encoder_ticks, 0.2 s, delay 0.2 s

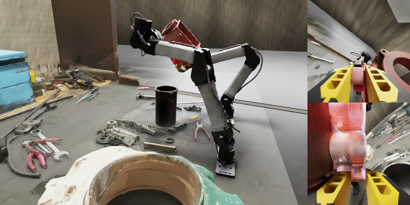R joints -5 65 46 16 -82 37, 265 -85 330, 21 98 0, 75 -16 -64, 24. L joints -14 114 121 4 88 -51, 385 -42 464, -20 -98 0, -76 16 63, 24. Camera 37 1084 563, 29 -89 -35, -95 -31 0
1996,2783,2569,2230,1111,2470,24,1885,3344,3429,2099,3046,1466,24

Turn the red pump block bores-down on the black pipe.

1993,2769,2565,2121,1086,2723,0,1893,3383,3297,2160,3023,1207,0
